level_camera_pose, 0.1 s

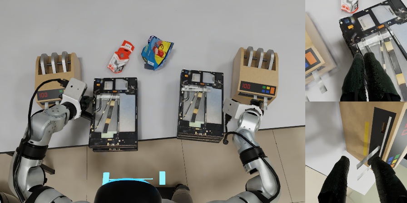R 352 858 356, 41 69 60, 18 -70 69, 28. L -197 790 348, 27 73 63, 91 1 -41, 0. Camera 944, 1 92 40, 100 -1 0
R588714339541569560518430569028 L451698337527573563591501459000

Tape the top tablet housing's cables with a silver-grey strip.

R588714339542569560518429569025
